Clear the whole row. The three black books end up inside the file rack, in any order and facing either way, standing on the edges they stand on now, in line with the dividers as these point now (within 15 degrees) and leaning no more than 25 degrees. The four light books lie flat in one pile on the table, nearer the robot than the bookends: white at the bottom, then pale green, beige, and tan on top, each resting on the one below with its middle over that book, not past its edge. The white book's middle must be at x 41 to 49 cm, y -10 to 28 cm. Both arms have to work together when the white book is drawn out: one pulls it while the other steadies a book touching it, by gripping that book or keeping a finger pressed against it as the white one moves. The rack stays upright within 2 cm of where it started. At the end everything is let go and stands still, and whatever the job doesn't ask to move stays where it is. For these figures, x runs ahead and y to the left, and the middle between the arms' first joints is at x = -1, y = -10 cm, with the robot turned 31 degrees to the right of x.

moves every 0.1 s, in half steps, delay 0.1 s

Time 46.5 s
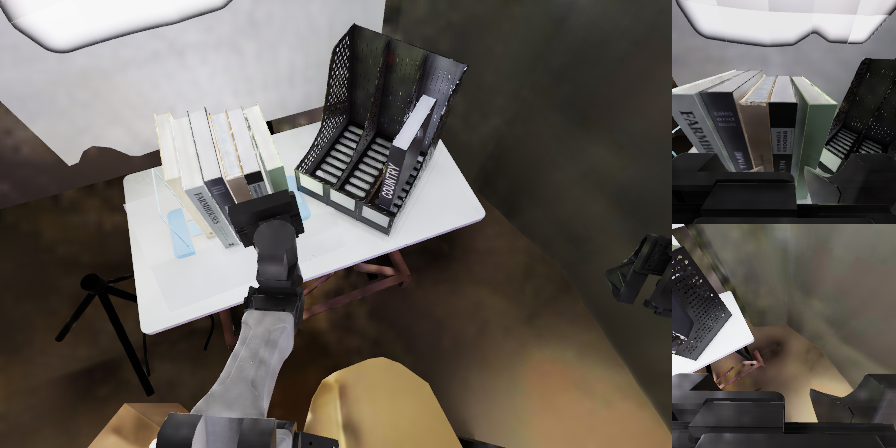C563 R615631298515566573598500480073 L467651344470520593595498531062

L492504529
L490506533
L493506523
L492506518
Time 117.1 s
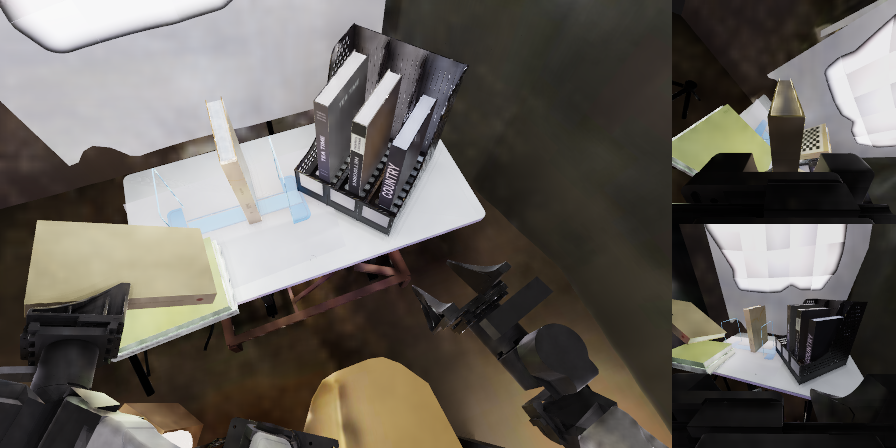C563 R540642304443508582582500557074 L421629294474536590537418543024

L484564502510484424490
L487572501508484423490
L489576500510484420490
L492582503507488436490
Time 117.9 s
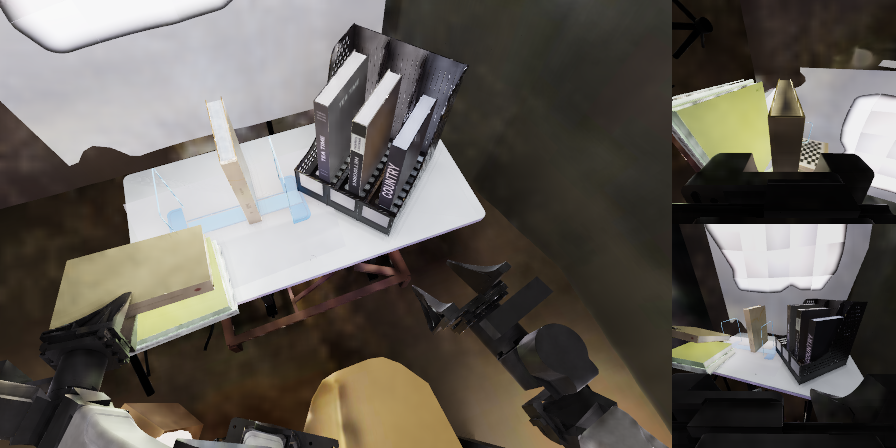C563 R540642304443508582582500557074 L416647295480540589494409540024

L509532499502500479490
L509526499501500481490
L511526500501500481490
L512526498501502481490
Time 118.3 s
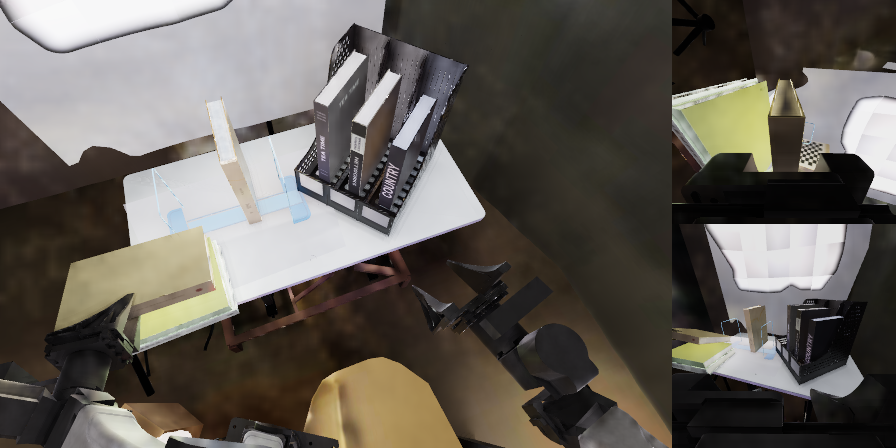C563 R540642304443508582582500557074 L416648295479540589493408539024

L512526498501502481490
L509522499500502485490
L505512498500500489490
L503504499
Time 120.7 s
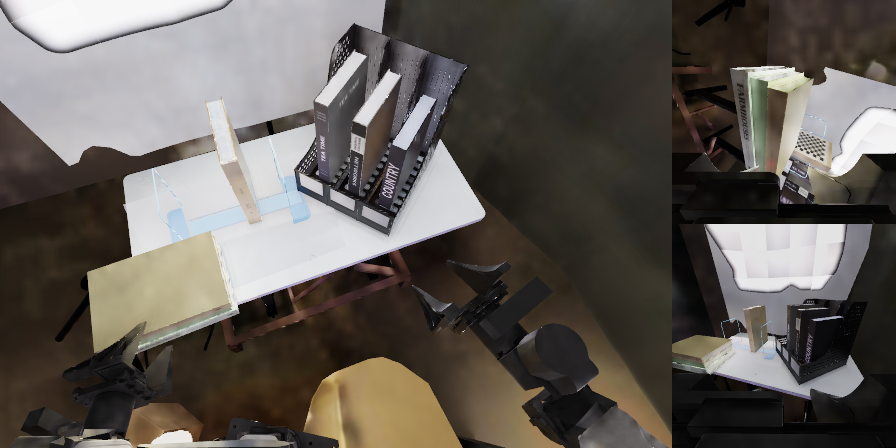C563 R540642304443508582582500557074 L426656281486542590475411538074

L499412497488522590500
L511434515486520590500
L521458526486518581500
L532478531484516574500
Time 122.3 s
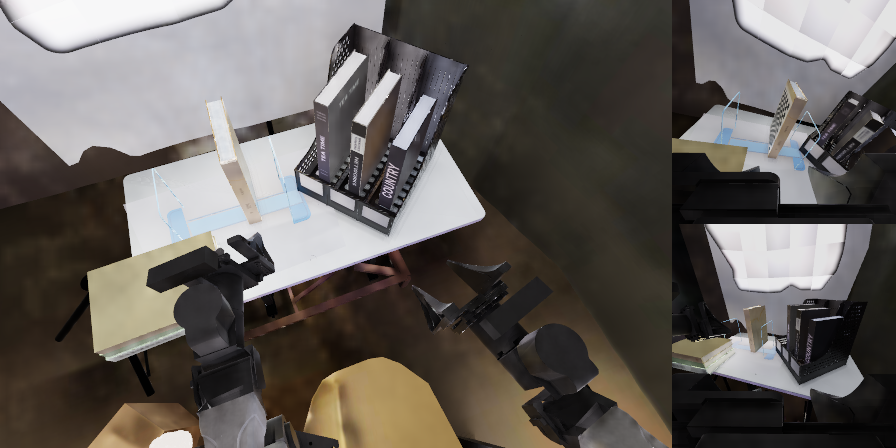C563 R540642304443508582582500557074 L460646325482519596593472523074

L493528588490480559500
L477502575497482544500
L467480564502484531500
L466466540507486520500
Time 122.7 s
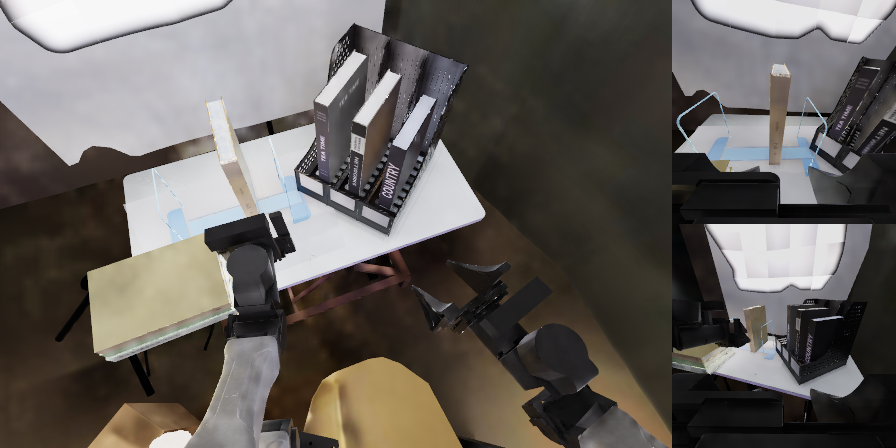C563 R540642304443508582582500557074 L462656336476522594596493526074

L477464525509488515500
L483464515508490512500
L484466513507490509500
L486468513507492509500
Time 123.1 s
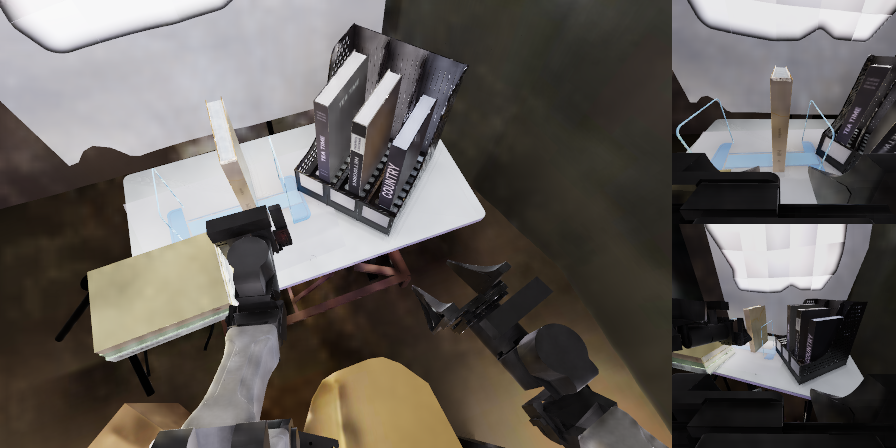C563 R540642304443508582582500557074 L460655338474521594596496527074

L487468514507492509500
L491474511506494507500
L495484507503496503500
L498492504
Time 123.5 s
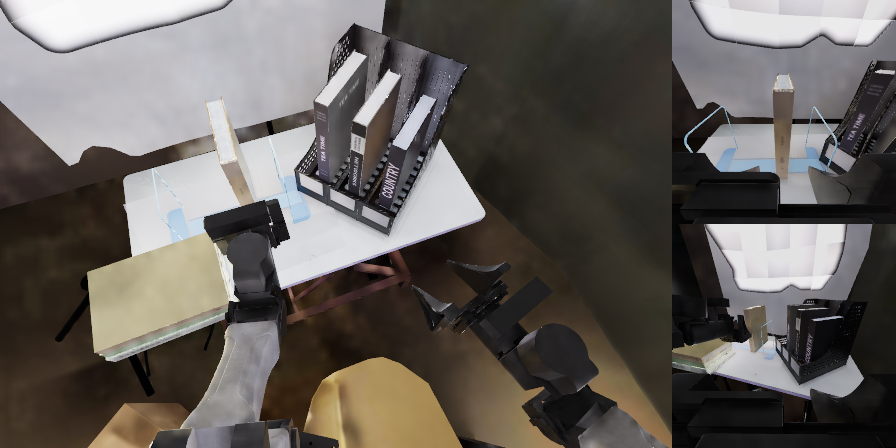C563 R540642304443508582582500557074 L459652339471518594595498530074

hold
hold
hold
hold
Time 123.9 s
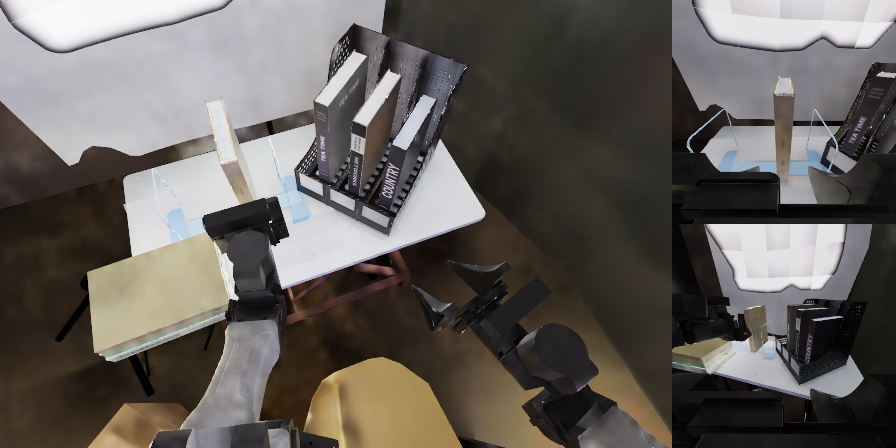C563 R540642304443508582582500557074 L459651340470517594595499531074

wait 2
L495508522
L488512545
L483512556
L481506555
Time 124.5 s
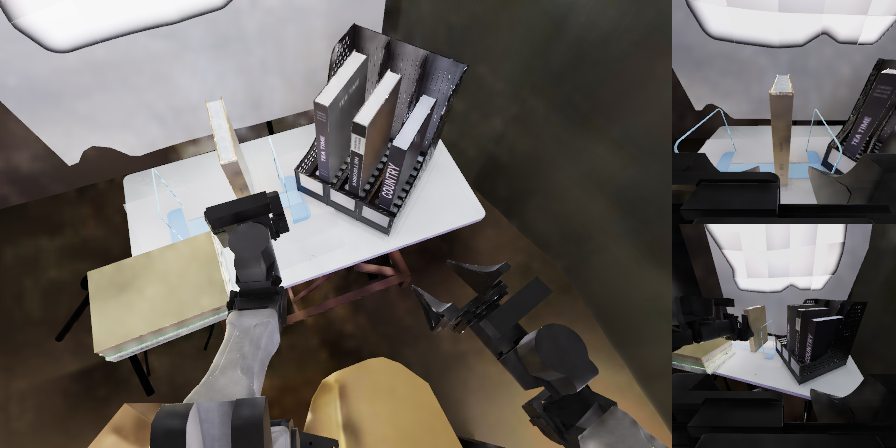C563 R540642304443508582582500557074 L458653345470519593595499531074

L479498550
L480494543
L485496531
L485496524
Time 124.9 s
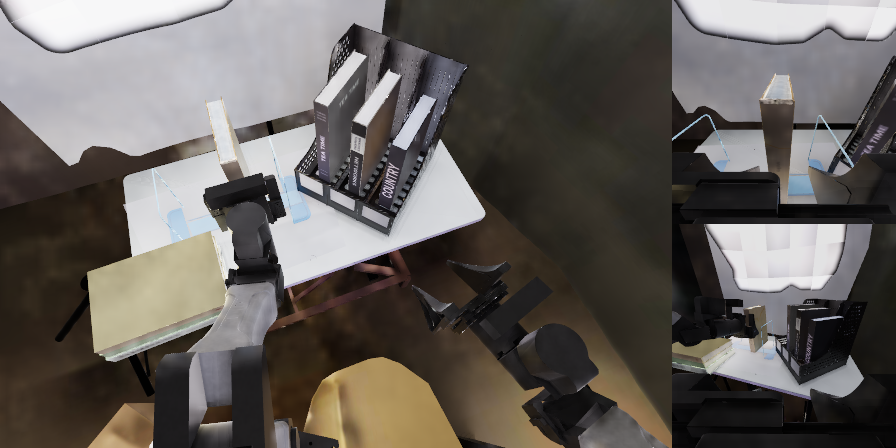C563 R540642304443508582582500557074 L456653353470518593595499531074

L484498522
L483498521
L486498512
L490500504
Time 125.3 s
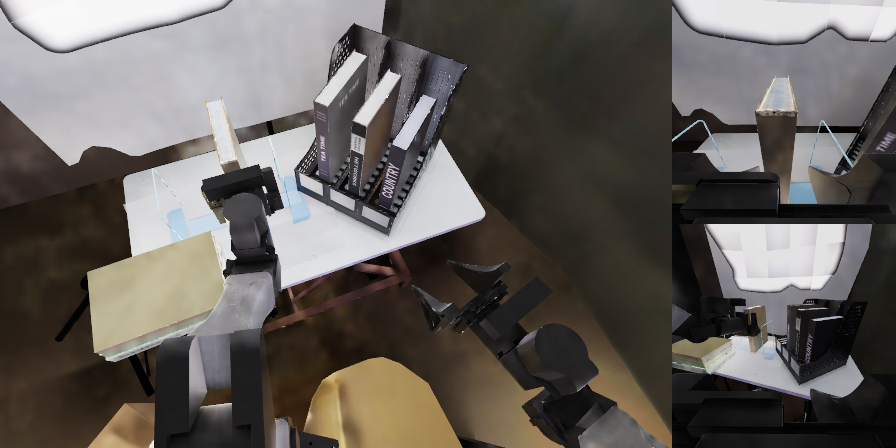C563 R540642304443508582582500557074 L455653356470518594595498531074

L493500501
L493500501
L491500501
L491500501
L493500501
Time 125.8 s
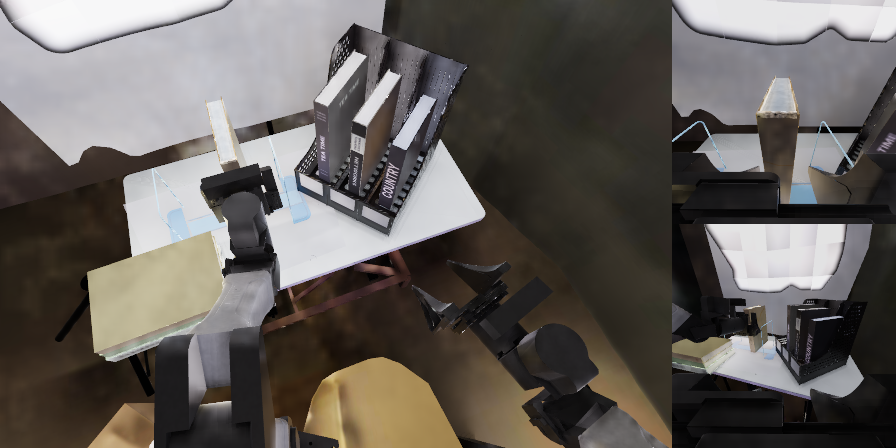C563 R540642304443508582582500557074 L454653356470518594595498531074

L497500501501500503460
L499500502501500503460
L500500500500500500460
L501502498500500500463
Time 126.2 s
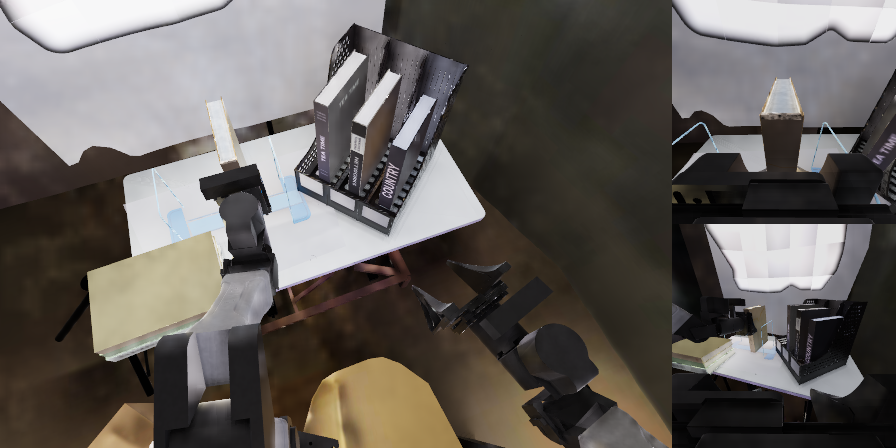C563 R540642304443508582582500557074 L453653357470517594595499531028

L503502499500500500473
L503502499500500500474
L503502499500500500474
L503502499500500500474
L503490499
L501478498
L501478498
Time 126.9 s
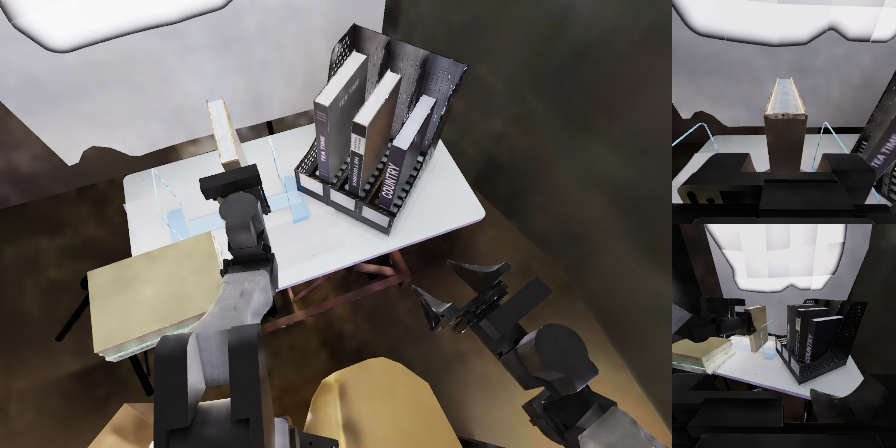C563 R540642304443508582582500557074 L453653357470517594595499531027

L501478498
L500480496
L500480496
L500480496
L500480496
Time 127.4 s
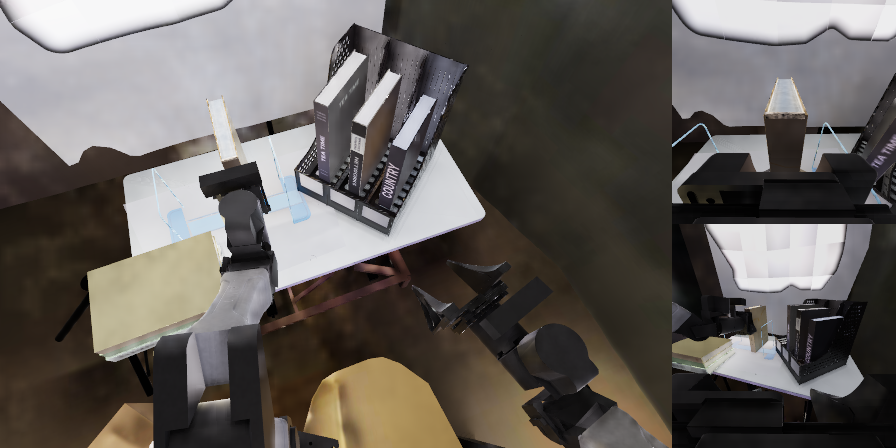C563 R540642304443508582582500557074 L453653357470518594595500531027

L499480497
L500482500
L500482500
L499484502
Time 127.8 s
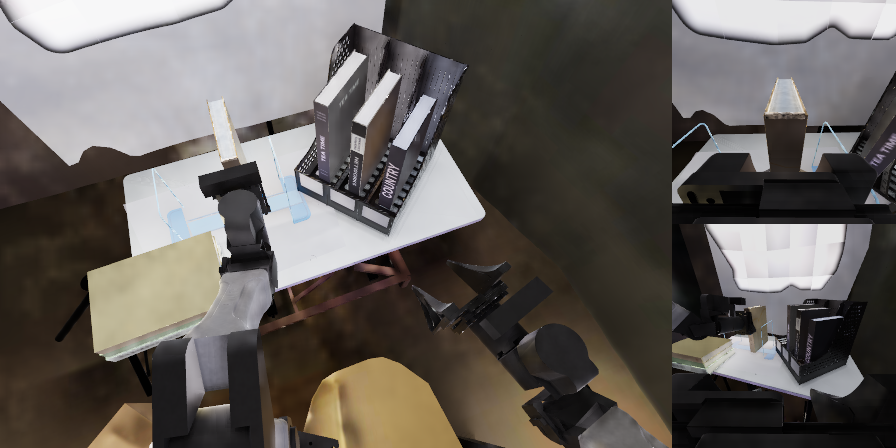C563 R540642304443508582582500557074 L453653356470519593595500531027

L499484502
L499486502
L499490502
L499492502
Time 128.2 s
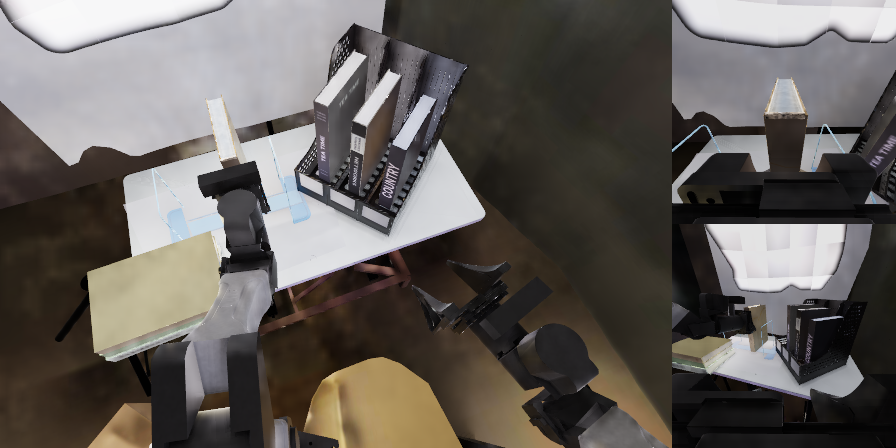C563 R540642304443508582582500557074 L453651356470518594595500531027

L499496502
L501496503
L501496503
L499496502
L499496502
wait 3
L510478472
L519460441
L526446413
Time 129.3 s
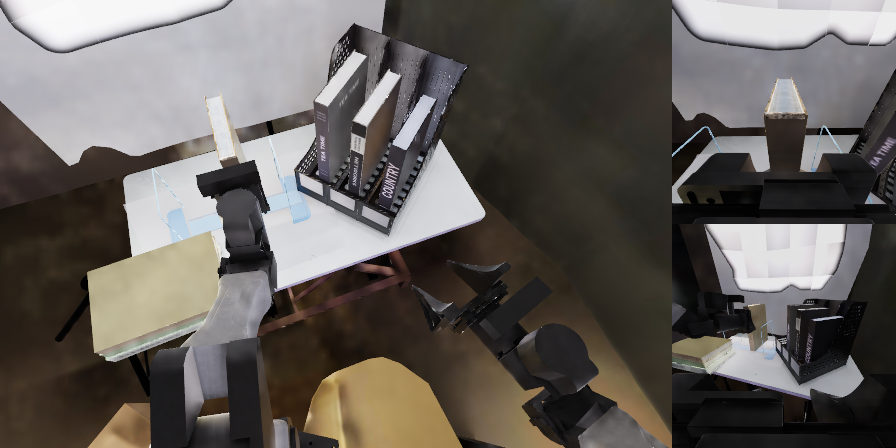C563 R540642304443508582582500557074 L454646354470516594595499531027

L531458400
L530484398490498498490
L529498399488498497490
L527496401488496497490
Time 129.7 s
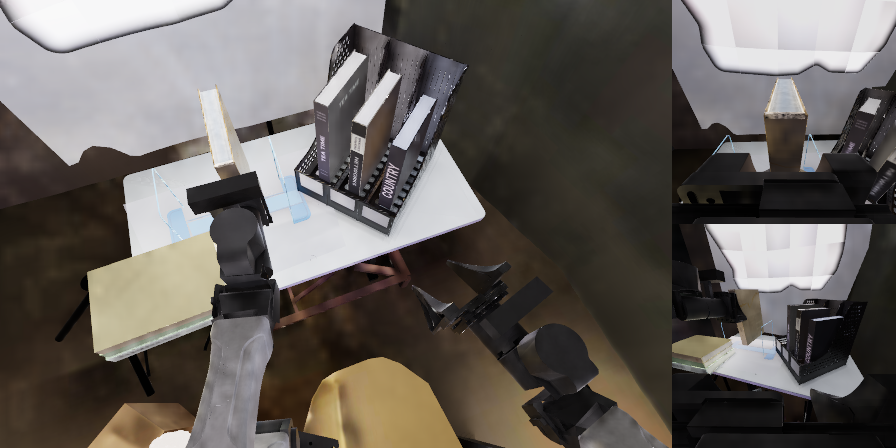C563 R540642304443508582582500557074 L460632338471513595596499529027

L526492402490496498490
L524488406492496499490
L522490407492494499490
L502490412492492488490
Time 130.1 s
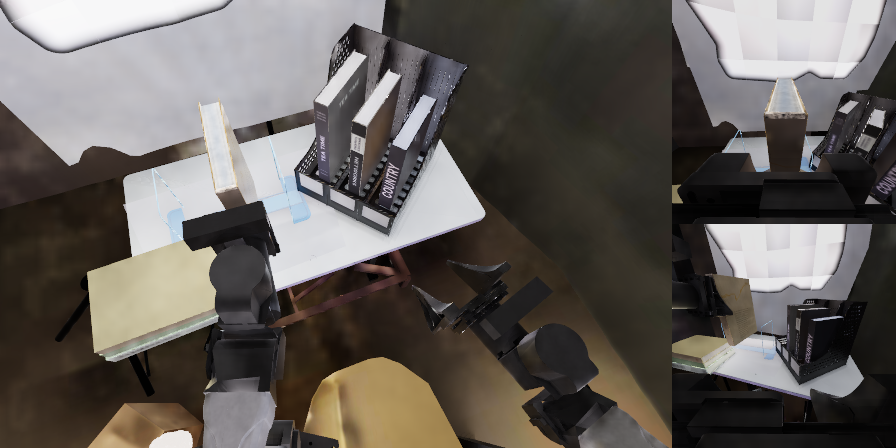C563 R540642304443508582582500557074 L465623321473514595596499528027

L481482416494488478490
L450476438500486463490
L431470458509486452490
L428480470509492443490
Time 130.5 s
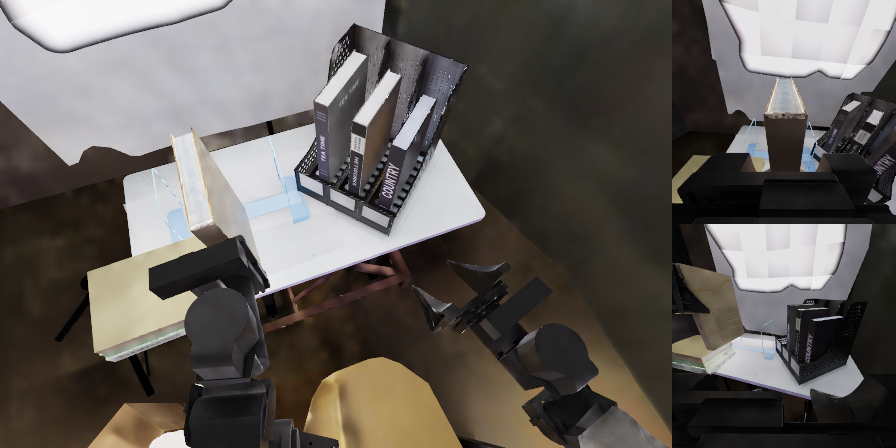C563 R540642304443508582582500557074 L455618307463517591591486540027

L443498476505502437490
L455502483506510435490
L459498489509514432490
L463504491510514430490
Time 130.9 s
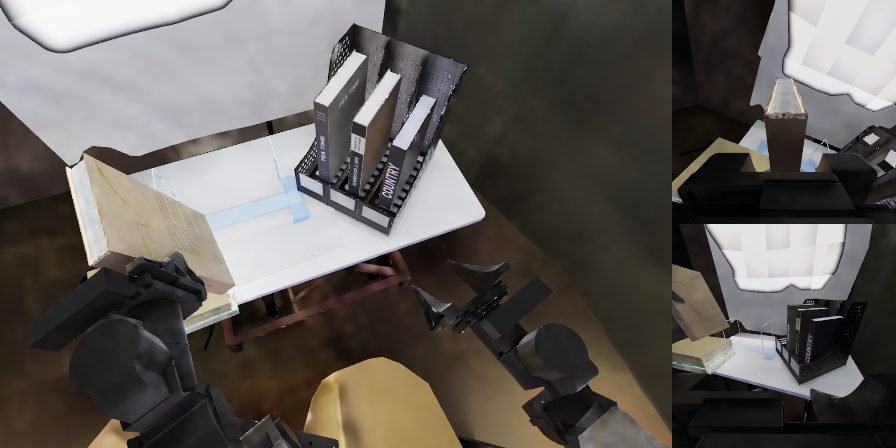C563 R540642304443508582582500557074 L439614300458523588578460548027

L463508491510512430490
L468522493511510429490
L470522494514506430490
L475534498514502430490
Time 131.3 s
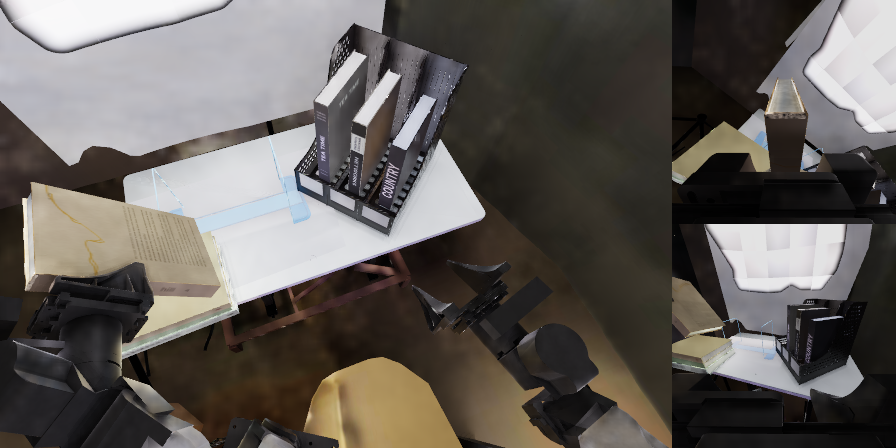C563 R540642304443508582582500557074 L429616296464531588560435548027

L478546500513500427490
L480554502513496427490
L480560500511494427490
L480568500512492425490
